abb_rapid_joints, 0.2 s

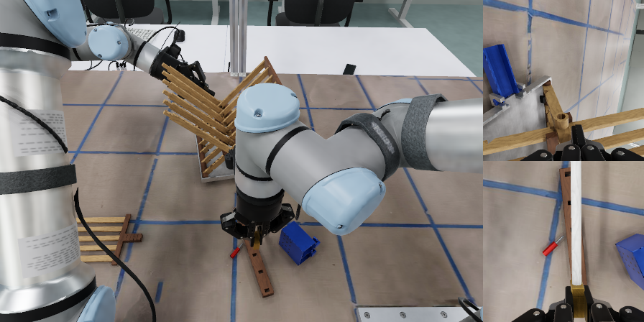R joints 128 -98 133 -127 -91 27, 209 -44 109, 0 0 -100, 20 -98 0, 13. L joints -84 -129 -82 -83 32 19, 670 77 134, -13 -87 -48, 9 -49 87, 0. Camera -88 -10 630, 70 -1 -72, 0 -100 1
T_ROB_R: MoveAbsJ [128.2,-97.5,133.5,-126.9,-90.7,26.8], vmax, fine, tool0;
T_ROB_R: g_MoveTo 13.0;
T_ROB_L: MoveAbsJ [-84.2,-129.4,-82.1,-83.3,31.7,19.1], vmax, fine, tool0;
T_ROB_L: g_MoveTo 0.1;

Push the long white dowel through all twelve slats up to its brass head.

T_ROB_R: MoveAbsJ [125.9,-93.4,129.9,-127.5,-90.6,24.5], vmax, fine, tool0;
T_ROB_R: g_MoveTo 0.0;
T_ROB_L: g_MoveTo 0.0;
